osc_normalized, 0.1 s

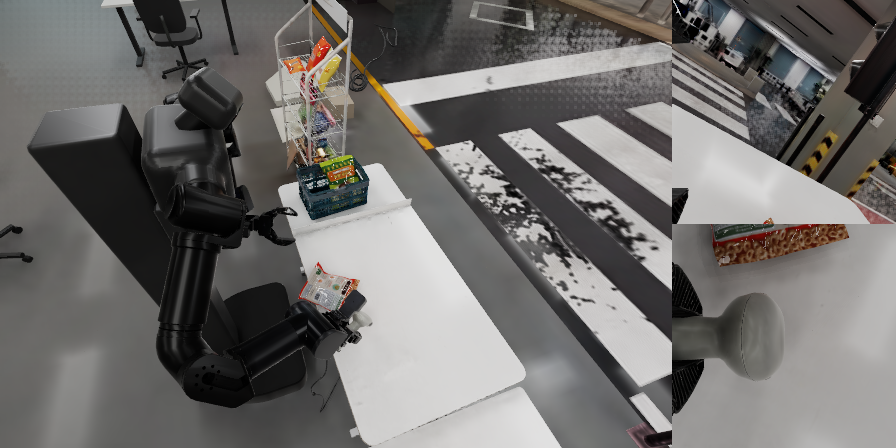R 290 -360 106, 41 21 -89, 45 -89 0, 29. L 238 62 190, 91 -41 -8, -30 -50 -82, 95. Camera 103 -732 1139, 22 61 -76, 94 -34 0

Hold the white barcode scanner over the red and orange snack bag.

[0.009, 0.024, 0.039, 0.004, -0.008, 0.001, 1.00, 0.020, 0.027, 0.015, -0.022, 0.012, 0.022, -1.00]
